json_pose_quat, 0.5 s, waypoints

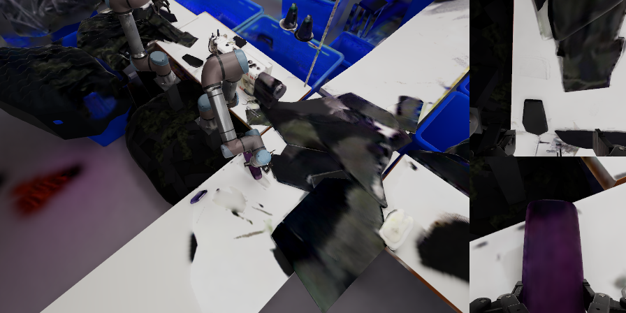R -16 -735 53, 14 32 -94, 92 -40 0, 66. L 301 610 257, 10 -57 -82, 98 17 -1, 87. Camera -502 -1123 1360, 30 34 -89, 74 -67 -1
{"right": {"position": [-0.016, -0.735, 0.053], "rotation": [0.098, -0.823, -0.540, -0.148], "gripper": 0.066}, "left": {"position": [0.301, 0.610, 0.257], "rotation": [0.230, 0.612, 0.730, -0.197], "gripper": 0.087}}

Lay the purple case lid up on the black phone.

{"right": {"position": [0.105, -0.673, 0.148], "rotation": [0.116, -0.661, -0.733, -0.108], "gripper": 0.026}, "left": {"gripper": 0.088}}
